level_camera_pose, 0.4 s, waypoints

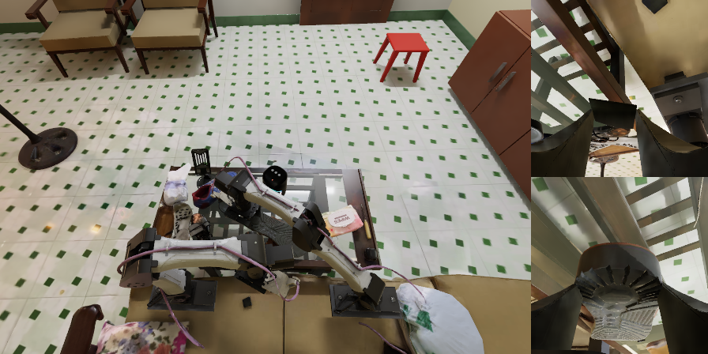R -67 894 405, -4 100 5, 46 -3 89, 69. L -73 825 192, -1 100 0, -46 -1 -89, 40. Camera 1047, -2 83 56, 100 2 0
R483724351496600505546497589069 L482706298499600500454499411040

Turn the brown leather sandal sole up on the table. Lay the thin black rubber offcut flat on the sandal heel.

R484725350499600504546497589059 L482706298499600500454500411034
